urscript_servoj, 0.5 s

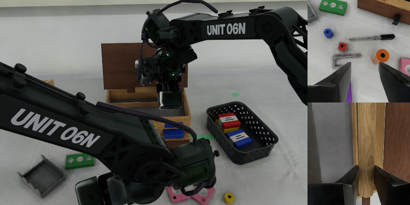R joints 34 135 114 -45 10 -58, 472 -32 147, 43 10 -90, 90 -2 43, 20. L joints -71 105 60 -45 -35 -91, 189 66 118, 54 18 -82, 34 -94 2, 36. Camera -105 30 561, 78 -4 -62, -5 -100 0
servoj([0.5861, 2.3520, 1.9867, -0.7785, 0.1665, -1.0039]) # right
rq_move(195) # right
servoj([-1.2445, 1.8306, 1.0399, -0.7860, -0.6131, -1.5935]) # left
rq_move(145) # left

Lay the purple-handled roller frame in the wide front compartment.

servoj([0.5916, 2.3884, 2.0457, -0.8022, 0.1644, -1.0259]) # right
rq_move(233) # right
servoj([-1.3889, 1.8895, 0.9403, -0.7589, -0.4763, -1.8360]) # left
rq_move(147) # left
